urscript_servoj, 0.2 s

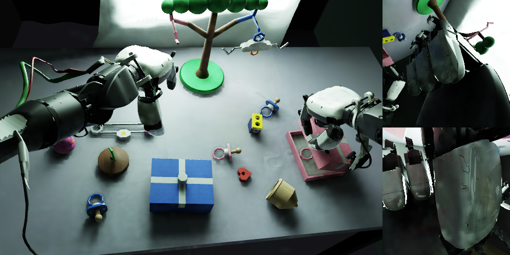R joints -31 -44 32 88 37 -143, 363 -168 94, -5 17 -98, -100 -9 4, 13, tips 16 91 76, 15 51 79, 21 74 13, 40 72 5, 56 71 -7. L joints 29 -34 43 -43 -11 91, 402 175 165, -11 -57 -81, 96 -28 6, 95, tips 19 -129 80, 21 -9 84, 20 -73 15, 36 -72 4, 53 -71 -8. Camera -5 209 702, 54 -14 -83, -9 -99 11
servoj([-0.5484, -0.7659, 0.5635, 1.5379, 0.6510, -2.4924]) # right
rq_move(221) # right
set_thumb([0.016, 0.091, 0.076]) # right
set_index([0.015, 0.051, 0.079]) # right
set_middle([0.021, 0.074, 0.013]) # right
set_ring([0.040, 0.072, 0.005]) # right
set_little([0.056, 0.071, -0.007]) # right
servoj([0.5100, -0.6002, 0.7499, -0.7504, -0.1914, 1.5842]) # left
rq_move(0) # left
set_thumb([0.019, -0.129, 0.080]) # left
set_index([0.021, -0.009, 0.084]) # left
set_middle([0.020, -0.073, 0.015]) # left
set_ring([0.036, -0.072, 0.004]) # left
set_little([0.053, -0.071, -0.008]) # left

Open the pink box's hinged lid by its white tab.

servoj([-0.5614, -0.5923, 0.5905, 1.3507, 0.4428, -2.2398]) # right
rq_move(255) # right
set_thumb([0.016, 0.090, 0.076]) # right
set_index([0.015, 0.051, 0.080]) # right
